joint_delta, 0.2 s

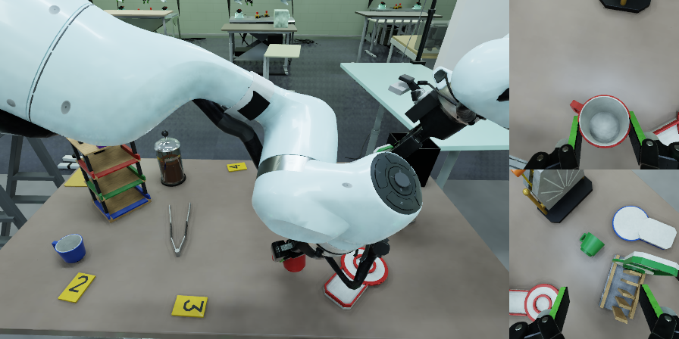R joints 33 -28 -28 -146 13 143 -50, 489 -313 207, 35 39 -85, 75 -66 1, 85. L joints -19 16 -54 -117 49 114 -115, 299 -79 90, 45 20 -87, 35 -94 -4, 55. Camera -94 1 563, 83 1 -57, 1 -100 1

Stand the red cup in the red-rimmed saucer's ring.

R513491476468576644510501 L384579543564669456470461
